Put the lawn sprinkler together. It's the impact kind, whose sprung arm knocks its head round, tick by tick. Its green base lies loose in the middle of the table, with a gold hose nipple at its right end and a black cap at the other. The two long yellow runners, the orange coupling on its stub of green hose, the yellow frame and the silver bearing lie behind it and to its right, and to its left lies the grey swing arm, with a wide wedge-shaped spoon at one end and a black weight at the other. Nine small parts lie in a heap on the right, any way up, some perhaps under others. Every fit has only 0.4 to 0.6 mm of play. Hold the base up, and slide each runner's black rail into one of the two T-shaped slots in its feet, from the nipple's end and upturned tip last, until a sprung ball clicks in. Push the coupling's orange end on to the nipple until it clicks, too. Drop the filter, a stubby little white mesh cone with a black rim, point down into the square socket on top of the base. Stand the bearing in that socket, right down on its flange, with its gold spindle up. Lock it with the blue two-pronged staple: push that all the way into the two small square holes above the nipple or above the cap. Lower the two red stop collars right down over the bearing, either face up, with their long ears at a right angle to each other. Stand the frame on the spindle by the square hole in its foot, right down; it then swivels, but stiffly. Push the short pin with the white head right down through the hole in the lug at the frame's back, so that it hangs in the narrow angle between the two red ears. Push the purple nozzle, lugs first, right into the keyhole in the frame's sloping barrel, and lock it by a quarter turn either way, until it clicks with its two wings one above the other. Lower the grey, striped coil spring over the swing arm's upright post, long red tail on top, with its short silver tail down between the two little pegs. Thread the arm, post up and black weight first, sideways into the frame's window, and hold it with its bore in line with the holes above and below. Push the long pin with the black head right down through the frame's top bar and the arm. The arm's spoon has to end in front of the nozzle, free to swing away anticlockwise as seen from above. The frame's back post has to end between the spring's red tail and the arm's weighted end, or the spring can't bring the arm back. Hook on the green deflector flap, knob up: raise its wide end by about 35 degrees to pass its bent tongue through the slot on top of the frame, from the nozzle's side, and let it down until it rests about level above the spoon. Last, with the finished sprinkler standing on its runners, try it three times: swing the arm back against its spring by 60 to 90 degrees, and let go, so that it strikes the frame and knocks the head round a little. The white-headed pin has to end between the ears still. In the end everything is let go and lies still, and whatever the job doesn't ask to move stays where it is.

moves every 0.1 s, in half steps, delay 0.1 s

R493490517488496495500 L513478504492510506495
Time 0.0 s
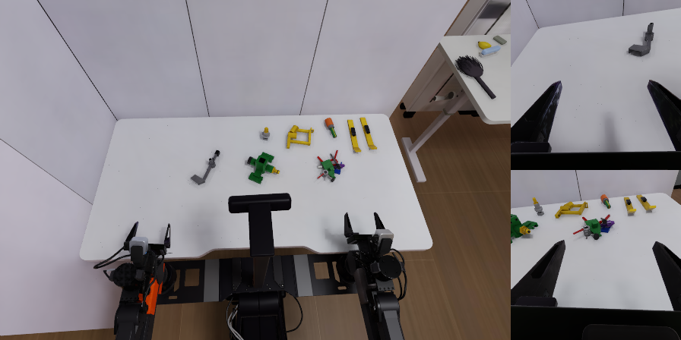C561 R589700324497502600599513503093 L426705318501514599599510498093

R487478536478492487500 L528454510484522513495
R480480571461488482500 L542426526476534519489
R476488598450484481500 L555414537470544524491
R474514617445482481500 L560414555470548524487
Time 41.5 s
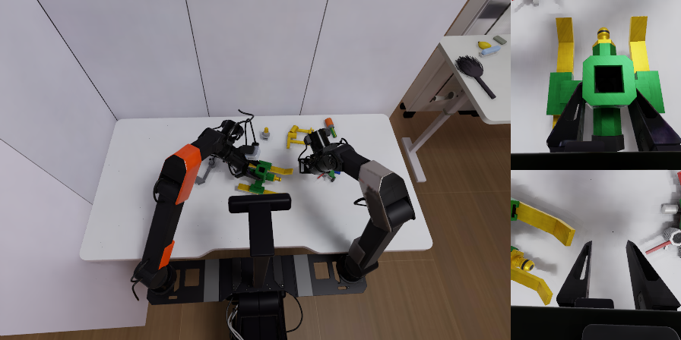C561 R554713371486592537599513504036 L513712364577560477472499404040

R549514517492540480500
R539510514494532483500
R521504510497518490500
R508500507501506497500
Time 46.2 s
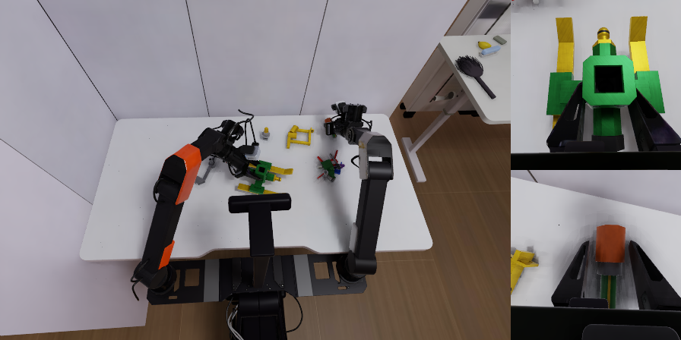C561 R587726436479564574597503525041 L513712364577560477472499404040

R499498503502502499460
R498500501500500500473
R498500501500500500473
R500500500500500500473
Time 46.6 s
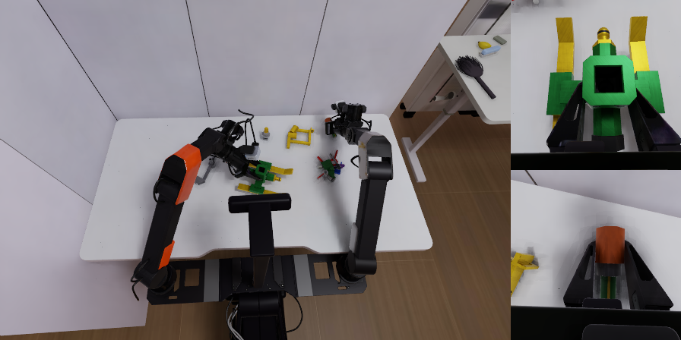C561 R587726436480564575597502524028 L513712364577560477472499404040

R498480501
R498460501
R501444502
R505436504
R505452504507500501490
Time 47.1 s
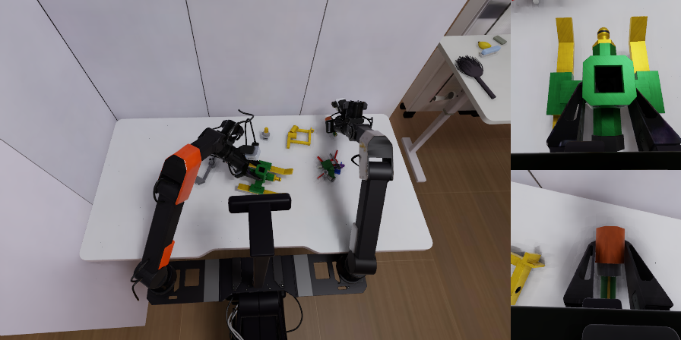C561 R586722436480565573597503524028 L513712364577560477472499404040

R506472504
R504492500
R504496498
R502496499
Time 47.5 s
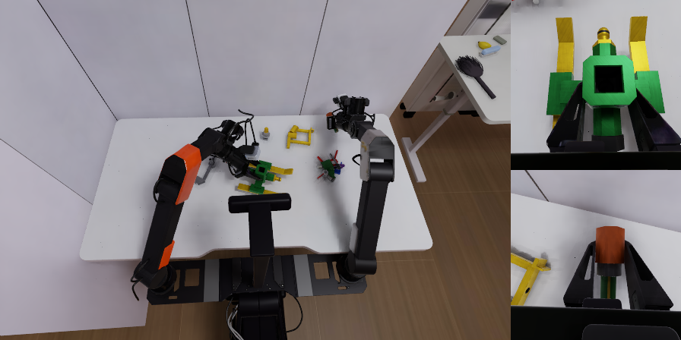C561 R586718436480563575597502525028 L513712364577560477472499404040

R502496499
R502496499
R502496499
hold
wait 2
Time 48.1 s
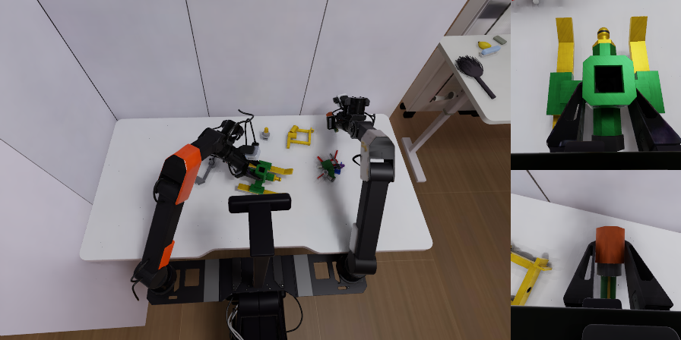C561 R586717436480563575597502525028 L513712364577560477472499404040

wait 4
R476492483496492497490
R451484466494482496490
R424468444495470494490
R405456432495462494490
R403448420495460494490
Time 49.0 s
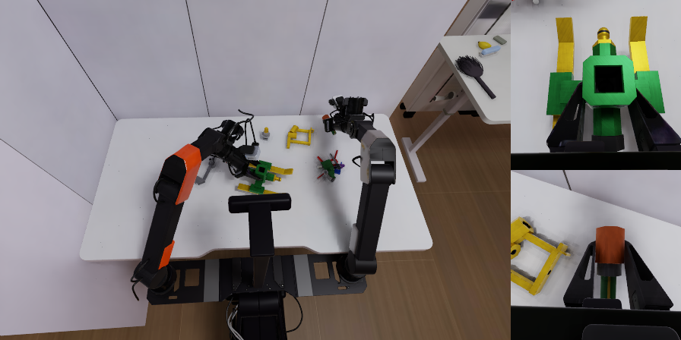C561 R579715429472567569593501536028 L513712364577560477472499404040

R408444417497462495490
R413446410497462495490
R416450406498462496490
R422452401498462496490
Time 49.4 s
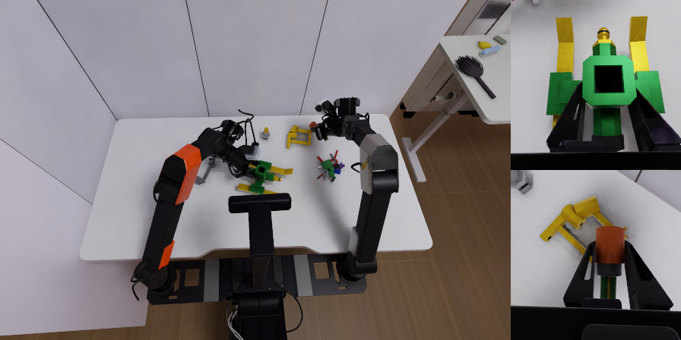C561 R563707413459571557581500559028 L513712364577560477472499404040

R427454396498460496490
R432454393499460498490
R438456392499462498490
R445486393501464497490
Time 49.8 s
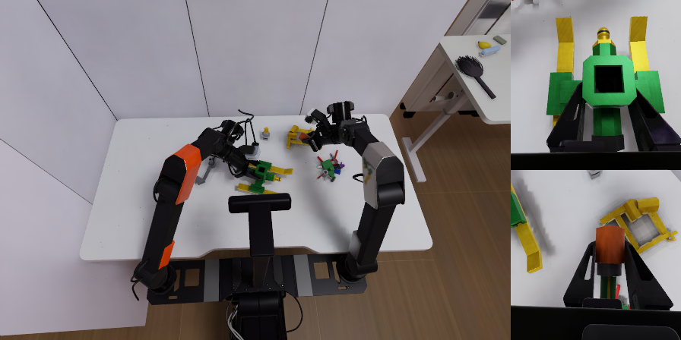C561 R550700394447573543563501577028 L513712364577560477472499404040

R449514396502464499490
R456544392497464499490
R461556394497464499490
R467558396498466501490
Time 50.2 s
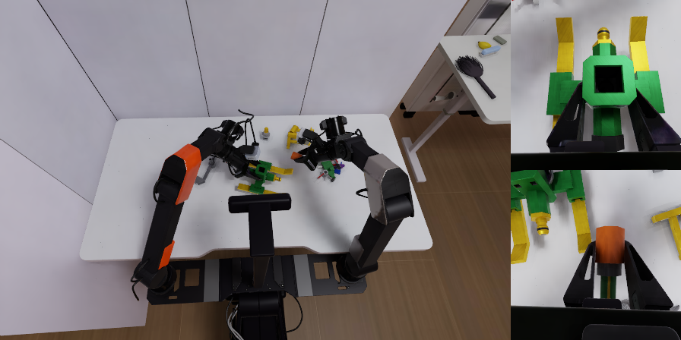C561 R542704375439574528544501590028 L513712364577560477472499404040

R471556396498468501490
R472538431497480499490
R467520465497490499490
R475506490
